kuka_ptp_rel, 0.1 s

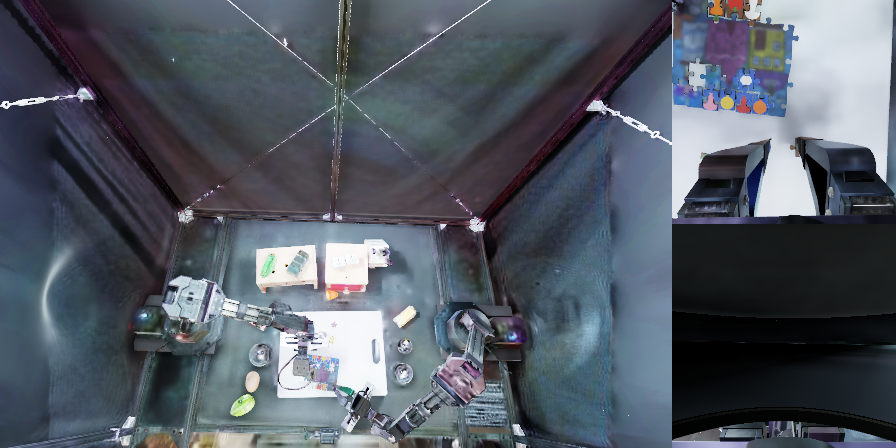R joints 47 40 16 -86 69 143, -189 -23 20, 53 78 -34, -83 56 -1, 0. L joints -4 17 19 -12 50 92, -65 73 35, -16 -5 -99, 1 100 -5, 21. Camera -205 19 1252, 44 -2 -90, 2 -100 4

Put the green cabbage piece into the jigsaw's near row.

R: PTP_REL {A1 0.00, A2 -0.08, A3 0.20, A4 -0.04, A5 -0.01, A6 0.13}
L: PTP_REL {A1 -0.11, A2 0.11, A3 0.10, A4 0.07, A5 0.04, A6 -0.24}
L: GRIP(21.8)
